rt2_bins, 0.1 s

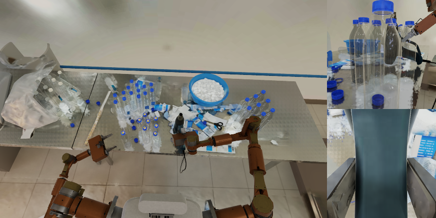R 516 -112 135, 75 16 -65, 22 -98 1, 30. L 420 349 143, 43 -87 22, -90 -44 0, 84. Camera -82 0 1304, 56 1 -83, 4 -100 1

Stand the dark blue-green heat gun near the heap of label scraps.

0 129 128 128 128 128 128 255 128 128 128 128 128 128 0
